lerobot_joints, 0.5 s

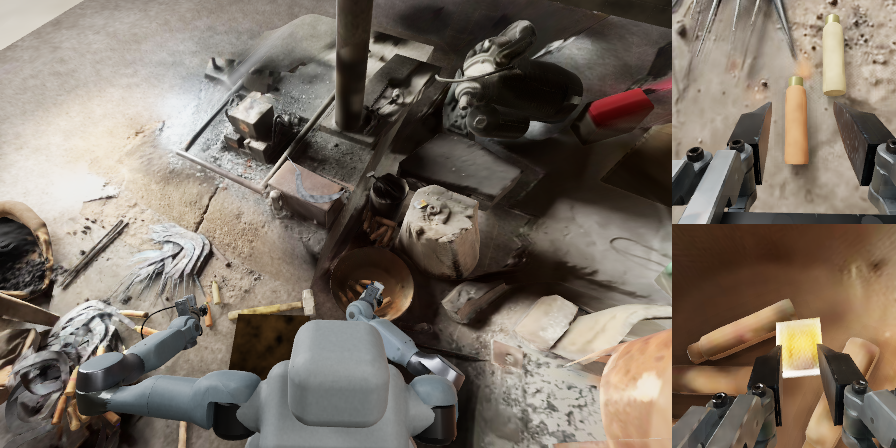R joints -43 70 -25 78 73 0 68, 521 -184 102, 58 -33 -74, -50 -86 -1, 23. L joints 37 -10 47 -87 -104 -2 -19, 413 562 151, 55 20 -81, 35 -94 0, 40. Camera -85 11 1614, 53 0 -85, 2 -100 2
{"right_j1.pos": -43.2, "right_j2.pos": 69.7, "right_j3.pos": -25.2, "right_j4.pos": 78.0, "right_j5.pos": 72.8, "right_j6.pos": 0.0, "right_j7.pos": 67.6, "right_grip.pos": 23, "left_j1.pos": 37.1, "left_j2.pos": -9.9, "left_j3.pos": 47.0, "left_j4.pos": -87.3, "left_j5.pos": -104.1, "left_j6.pos": -2.0, "left_j7.pos": -19.3, "left_grip.pos": 40}

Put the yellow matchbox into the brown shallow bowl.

{"right_j1.pos": -42.7, "right_j2.pos": 72.9, "right_j3.pos": -26.4, "right_j4.pos": 68.5, "right_j5.pos": 71.5, "right_j6.pos": 3.1, "right_j7.pos": 62.1, "right_grip.pos": 0, "left_j1.pos": 37.1, "left_j2.pos": -9.9, "left_j3.pos": 47.0, "left_j4.pos": -87.3, "left_j5.pos": -104.1, "left_j6.pos": -2.0, "left_j7.pos": -19.3, "left_grip.pos": 41}
